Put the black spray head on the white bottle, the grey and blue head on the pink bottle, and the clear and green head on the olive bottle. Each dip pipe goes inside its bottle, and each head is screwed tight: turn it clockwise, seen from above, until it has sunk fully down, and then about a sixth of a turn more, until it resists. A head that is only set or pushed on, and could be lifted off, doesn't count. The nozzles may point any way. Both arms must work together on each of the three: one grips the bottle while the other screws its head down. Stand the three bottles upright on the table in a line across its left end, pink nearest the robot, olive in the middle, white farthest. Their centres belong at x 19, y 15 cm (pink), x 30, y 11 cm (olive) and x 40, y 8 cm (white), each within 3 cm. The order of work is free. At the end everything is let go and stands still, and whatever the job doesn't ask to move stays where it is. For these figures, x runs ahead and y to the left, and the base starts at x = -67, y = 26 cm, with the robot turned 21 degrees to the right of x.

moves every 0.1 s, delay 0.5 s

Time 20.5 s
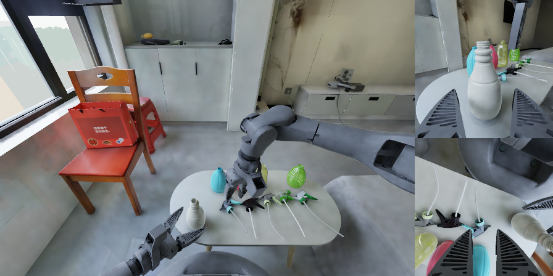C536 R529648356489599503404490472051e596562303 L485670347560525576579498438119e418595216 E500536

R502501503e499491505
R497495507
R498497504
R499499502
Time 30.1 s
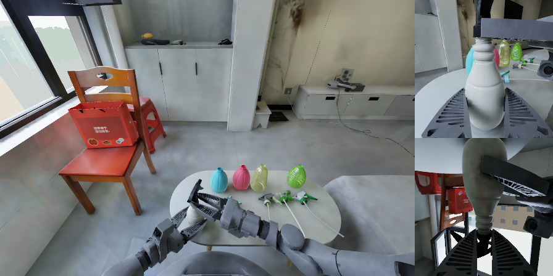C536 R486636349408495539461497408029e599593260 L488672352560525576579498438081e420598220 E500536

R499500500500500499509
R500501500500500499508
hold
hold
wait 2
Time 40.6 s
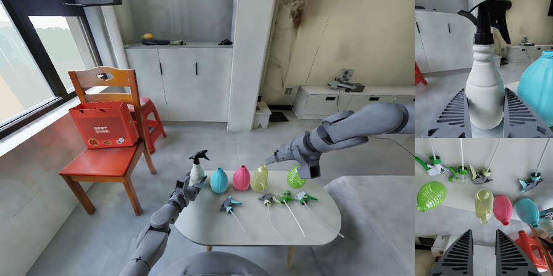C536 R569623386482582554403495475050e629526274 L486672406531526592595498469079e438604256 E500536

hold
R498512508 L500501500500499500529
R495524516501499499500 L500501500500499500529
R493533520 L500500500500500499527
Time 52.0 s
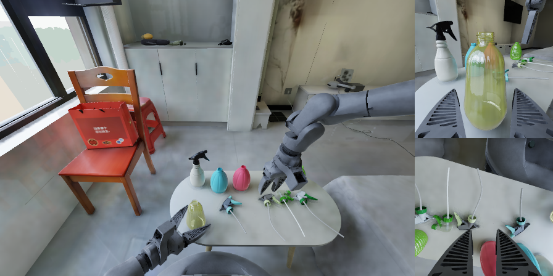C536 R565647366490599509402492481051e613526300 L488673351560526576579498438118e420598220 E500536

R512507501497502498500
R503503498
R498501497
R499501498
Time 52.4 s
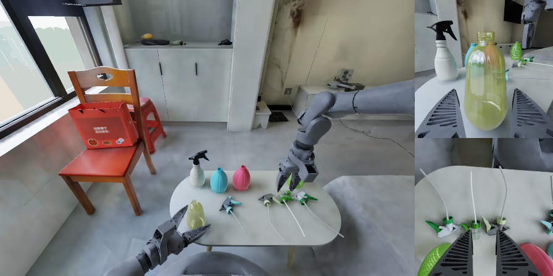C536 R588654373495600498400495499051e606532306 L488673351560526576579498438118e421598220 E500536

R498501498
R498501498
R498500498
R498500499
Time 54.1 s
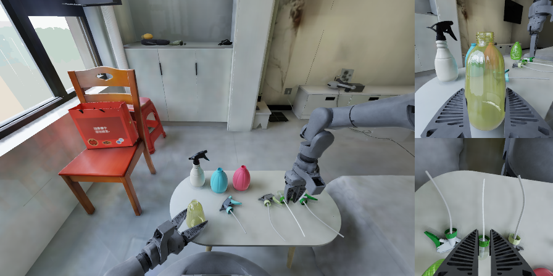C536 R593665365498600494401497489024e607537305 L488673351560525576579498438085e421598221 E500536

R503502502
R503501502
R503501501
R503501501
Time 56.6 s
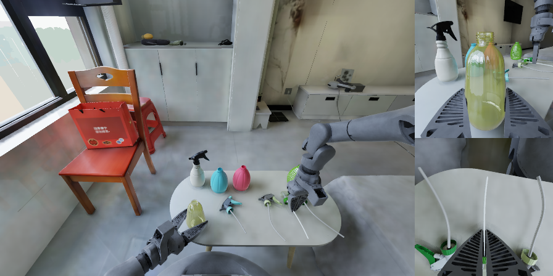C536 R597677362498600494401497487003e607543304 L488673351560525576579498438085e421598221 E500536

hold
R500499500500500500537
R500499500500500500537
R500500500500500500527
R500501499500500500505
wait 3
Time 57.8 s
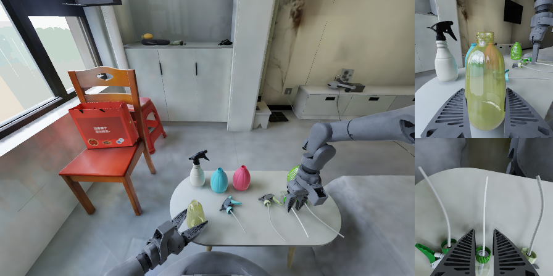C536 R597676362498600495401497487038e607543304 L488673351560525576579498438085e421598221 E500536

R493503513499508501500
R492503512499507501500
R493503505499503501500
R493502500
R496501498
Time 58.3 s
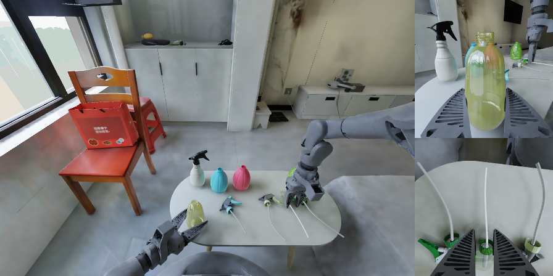C536 R598676367498600495400498494038e602545306 L488673351560525576579498438085e421598221 E500536

R498501498
R498501498
R498500499
R499500499
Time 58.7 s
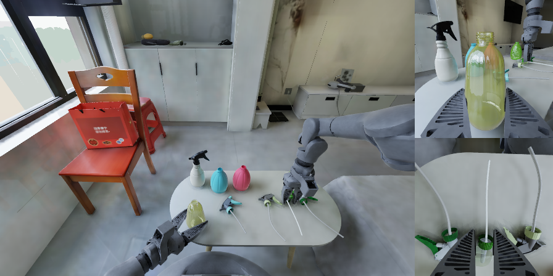C536 R597677371497600495400497501038e596550309 L488673351560525576579498438085e421598221 E500536

hold
hold
R499488501
R500475501
R498473507502508501500
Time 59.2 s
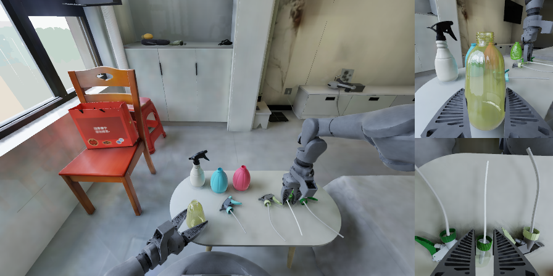C536 R596677371497600494400497501038e595550309 L488673351560525576579498438085e421598221 E500536

R497479510503515501500
R499500508502513500500
R500517505501508500500
R499525501501503500500
R497523500
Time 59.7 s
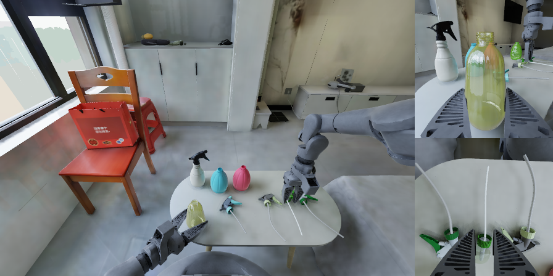C536 R596672371497600494400497503038e597547309 L488673351560525576579498438085e421598221 E500536

R500513501
R501505501
R501501501
hold
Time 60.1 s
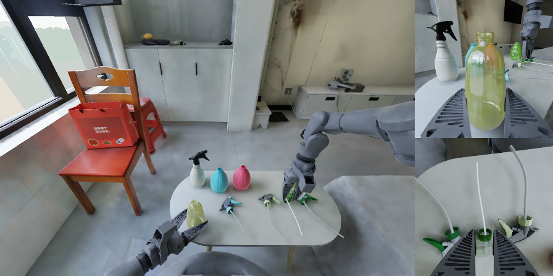C536 R596673373496600496401497517038e599548308 L488673351560525576579498438085e421598221 E500536

hold
hold
hold
hold
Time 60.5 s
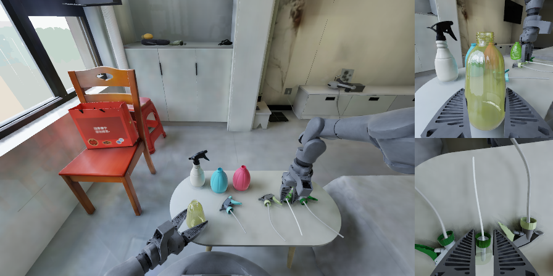C536 R596677373496600497402496517038e597551308 L488673351560525576579498438084e421598221 E500536

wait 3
R500500500500500500461
R500500500500500500461
R499500500500500500471
R499500500500500500471
R500500500500500500471
hold
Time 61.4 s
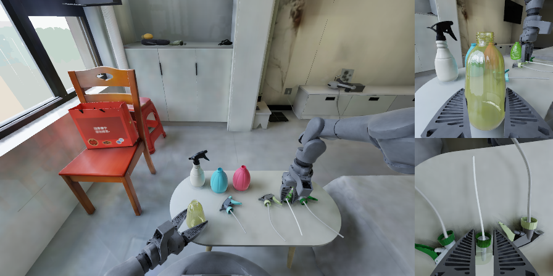C536 R596678373496600497401497517038e597551308 L488673351560525576579498438084e421598221 E500536

hold
R500487501
R500473501
R493456503501498501490
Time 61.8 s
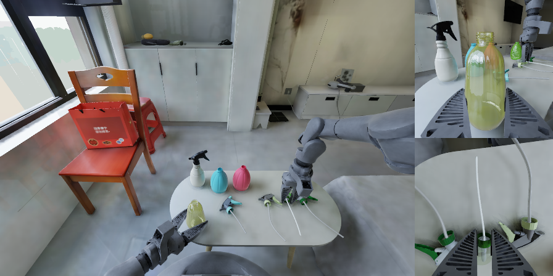C536 R596678373496600497401497517029e597550308 L488673351560525576579498438084e421598221 E500536

R486446503503496502490
R467446505508489504490
R452451507512484506490
R443455506514480507490
R441457506514479507490
R439458504514479507490
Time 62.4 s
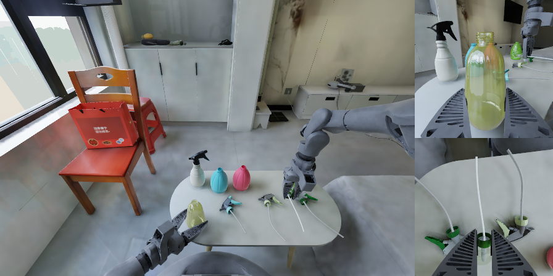C536 R595666372497600497401497515029e603543306 L488673351560525576579498438084e421598221 E500536

R439458504514479506490e512496486
R439459503514479506490e509500489
R442465498513479506490
R440465497513479507490
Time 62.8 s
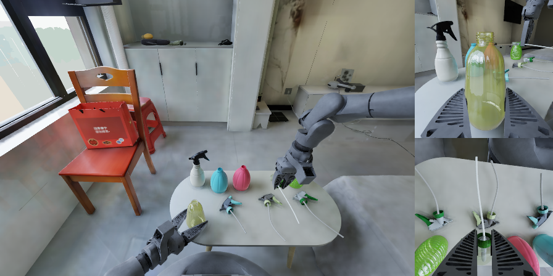C536 R576648373489599510401490491029e614530299 L488673351560525576579498438084e421598221 E500536

R439460501514479507490
R439461498515479508490
R439461495516480509490
R440463486516482513490
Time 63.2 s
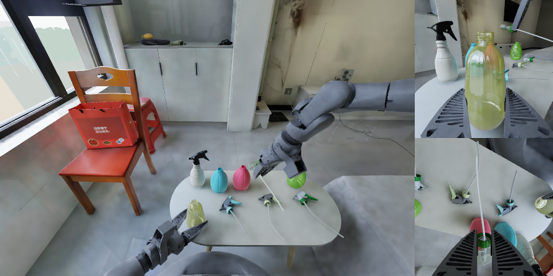C536 R550632375476594524410487459029e619527294 L488673351560525576579498438084e421598221 E500536

R441464480517483516490
R445468469517487521490e520532458
R448471460517490525490e520538449
R455481448516492529490
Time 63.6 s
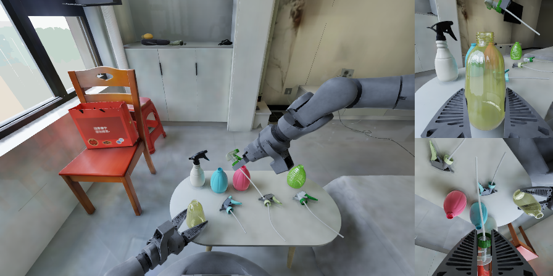C536 R529618375461586531424489435029e620526293 L488673351560525576579498438084e421598221 E500536

R457481444515493531490
R469490452514494532490
R480498462514494532490
R492509475511495525490
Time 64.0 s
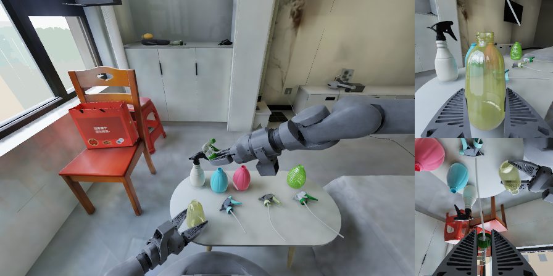C536 R502600366432561540446495416029e626534281 L488673351560525576579498438084e421598221 E500536

R497512480508495519490e482539513
R499510488503498509490
R498505494
R498500498
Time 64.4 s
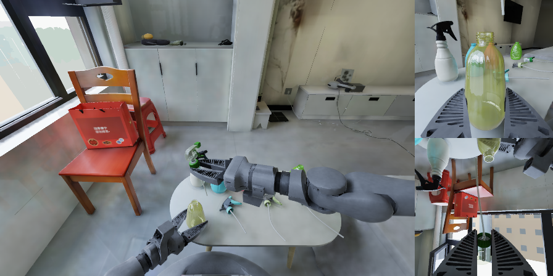C536 R488592349412519543456497410029e629548265 L488673351560525576579498438084e421598221 E500536

R498499499
R498499499
R498498499
hold
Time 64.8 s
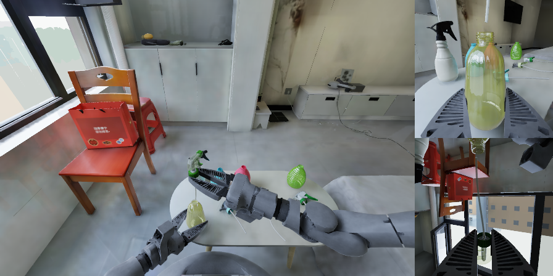C536 R488595343409496540460496408029e624559268 L488673351560525576579498438084e421598221 E500536

hold
hold
hold
R499507499500499501490
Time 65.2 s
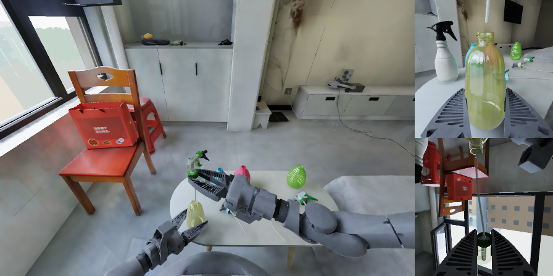C536 R488595343408496540460496408029e624560269 L488673351560525576579498438084e421598221 E500536

R498514498501498501490
R498522496
R497525495
R497526496
R498524497
R499521499
R499518501
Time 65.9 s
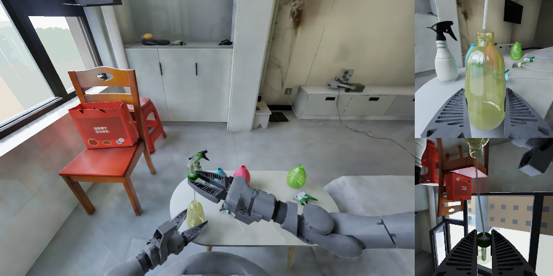C536 R488599343408494539461497408029e623562270 L488673351560525576579498438084e421598221 E500536

R499516502
R499516502
R500516503
R500516504
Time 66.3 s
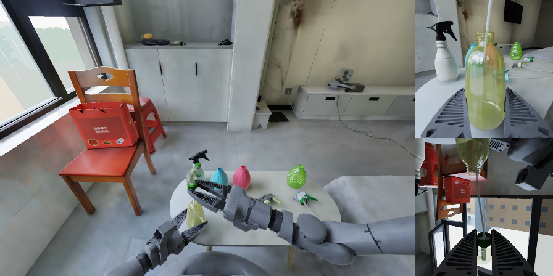C536 R487608341408494538462497408029e619567271 L488673351560525576579498438084e421598221 E500536

R500523504
R500529505
R500533506
R500534508e479526493
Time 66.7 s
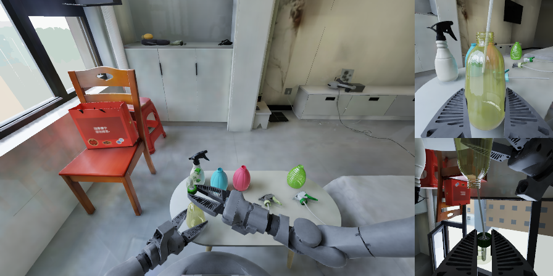C536 R486614342408494538462498407029e616572272 L488673351560525576579498438084e421598221 E500536

R500529508e480523492
R501528505
R500515503
R500505502
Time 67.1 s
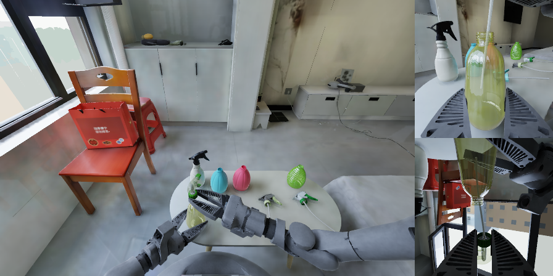C536 R486624344408494538462498408029e611578273 L488673351560525576579498438084e421598221 E500536

R501500502
R502500503
R502500503
R501499503
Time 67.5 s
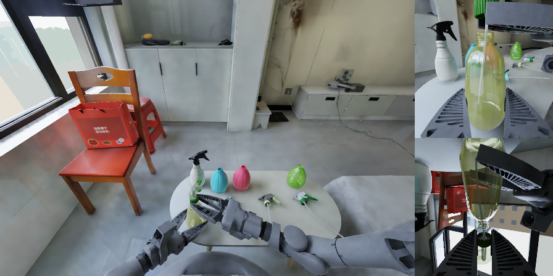C536 R486634346408495538462498407029e603586271 L488673351560525576579498438084e421598221 E500536

hold
hold
hold
hold
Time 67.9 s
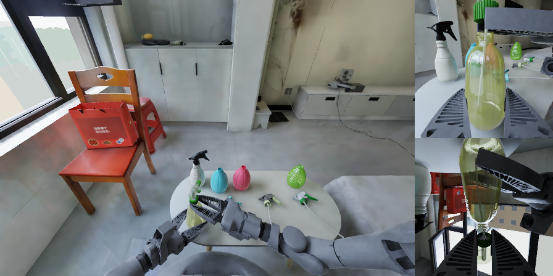C536 R486635347408494538462498407029e602586271 L488673351560525576579498438084e421598221 E500536

hold
R500499501
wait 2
R500505500
R500509500
R499510499
R499510497
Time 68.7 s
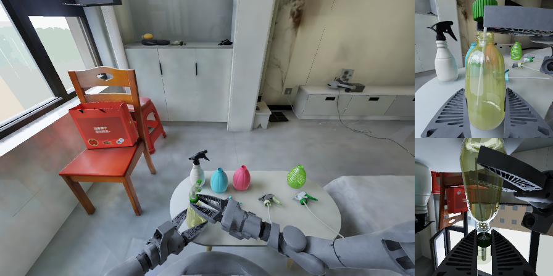C536 R486634347408494538462497408029e602586271 L488673351560525576579498438084e421598221 E500536

R499510497e492511489
R499510497e491511488
R499511496
R499506496
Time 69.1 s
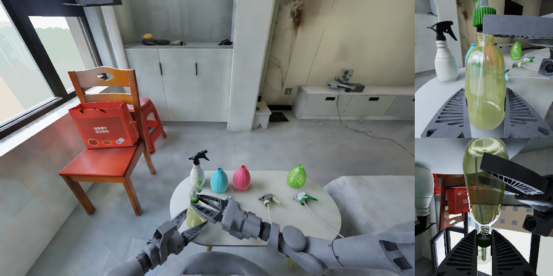C536 R487636348408495538462497408029e601588271 L488673351560525576579498438084e421598221 E500536

hold
hold
hold
hold
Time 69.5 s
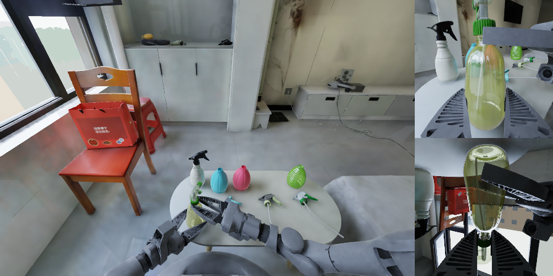C536 R487640348408494538462498408029e597591269 L488673351560525576579498438084e421598221 E500536

hold
hold
R500500499500500500514
R500500499500500500509
R500501499500500499508
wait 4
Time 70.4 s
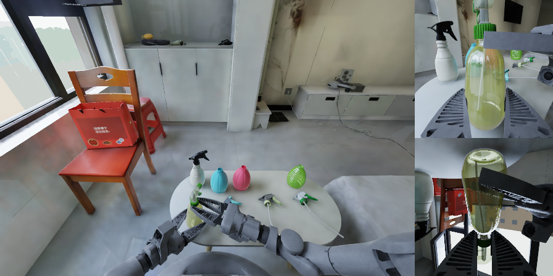C536 R487640347408494539462497408032e597592268 L488673351560525576579498438084e421598221 E500536

hold
R511501495
R522502490
R528494487502495493500
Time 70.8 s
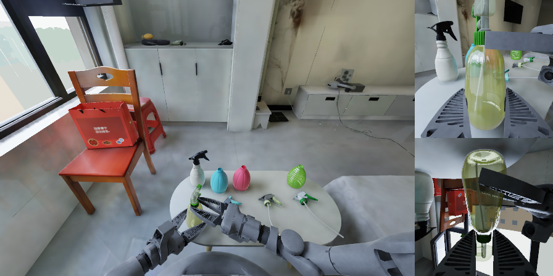C536 R487640347408495539461497408036e598591268 L488673351560525576579498438084e421598221 E500536

R529487487505490486500
R524475500510485477500e555437513
R515468506512482471500e548429514
R510463510513481468500
R508462510514480468500
R503466510514479469500
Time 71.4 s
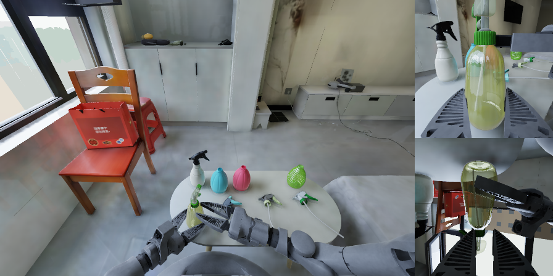C536 R493640341405501533467501405036e605584268 L488673351560525576579498438084e421598221 E500536

R499469512514479469500
R493475512513479469500
R489479510513478470500
R485485509513477470500e452466567
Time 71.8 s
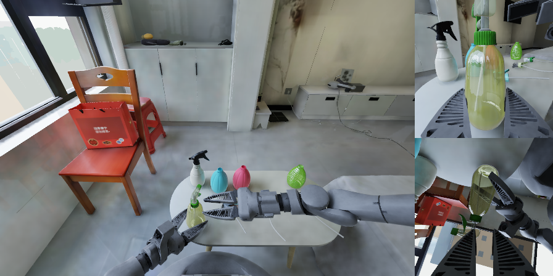C536 R496631338407536508499521402036e621560274 L488673351560525576579498438084e421598221 E500536

R482489510513477469500
R479492510513477469500
R477494510513477469500
R479500507511480472500e405444534
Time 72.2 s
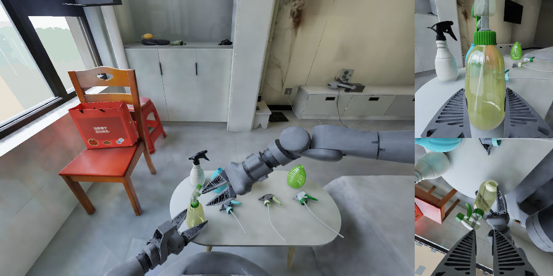C536 R495623339432573492539527412036e618544290 L488673351560525576579498438084e421598221 E500536

R480503507510481476500e405439516
R485510506507488486500
R488519504504494495500
R497526498
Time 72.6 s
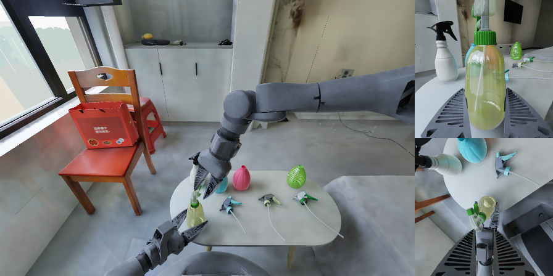C536 R490622342474596491574514434036e594530313 L488673351560525576579498438084e421598221 E500536

R498525498e486496499
R499515498e488491499
R496501500
R497498499
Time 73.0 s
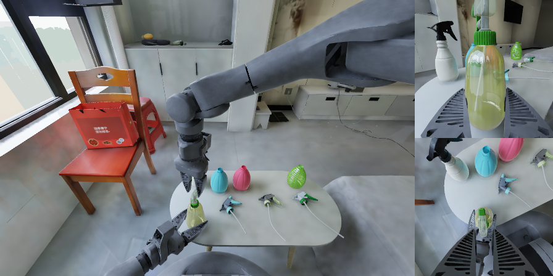C536 R484626344502600499587498450036e565514321 L488673351560525576579498438084e421598221 E500536

R497499498
R497499497
R498500497
R498500498
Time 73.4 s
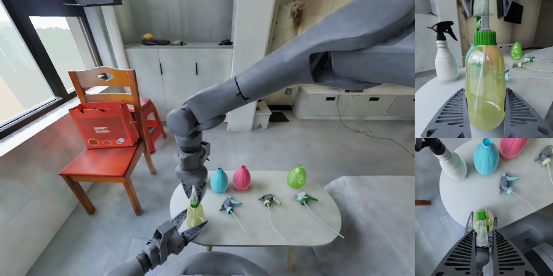C536 R485634344503600500587497451036e561514322 L488673351560525576579498438084e421598221 E500536

R498500498
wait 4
R500500501500500500463
R500501502500500500463
R500503502500500500481e491489498
R500503502500500500481e492489498
R500500503501499499481
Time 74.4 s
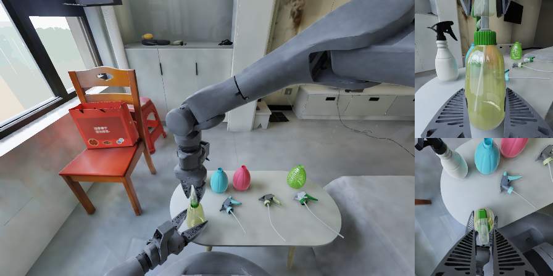C536 R484634344503600499587497451036e560514321 L488673351560525576579498438084e421598221 E500536

R500501502501505500490
R500501502500512500490
R501501502500517500490
R501502502501519500490e491493498
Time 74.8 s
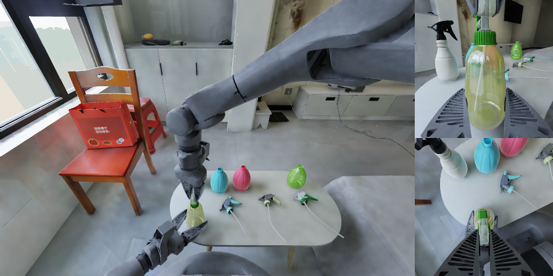C536 R484634344502600499587497451019e559512321 L488673351560525576579498438084e421598221 E500536

R501503502501521500490e489492498
R501502502501522499490
R501502502500525499490
R501502502500526499490
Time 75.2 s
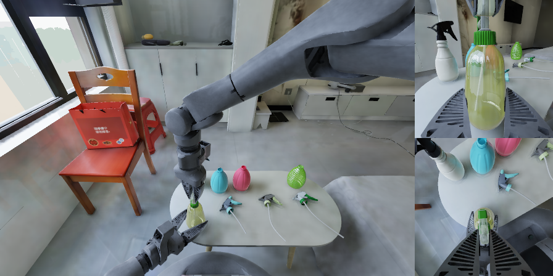C536 R483634344503600499581497442019e558511321 L488673351560525576579498439084e421598221 E500536

R502503501501527500490
R502503501501527500490
R502504501500526500490
R502504501500526500490
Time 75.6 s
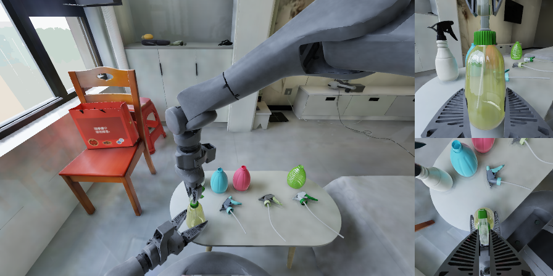C536 R483634345502600498559497420019e554510320 L488673351560525576579498439084e421598221 E500536

R502504501500527500490
R502506501499527499490e492514500
R502506501499527499490e491510499
R501504501500526499490
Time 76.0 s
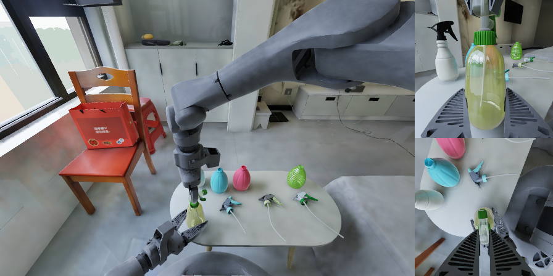C536 R483634346501600498525498403019e552514321 L488673351560525576579498439084e421598221 E500536

R502506500500535500490e496510500
R503508500499539500490
R500500500500500500480
R500500500500500500479
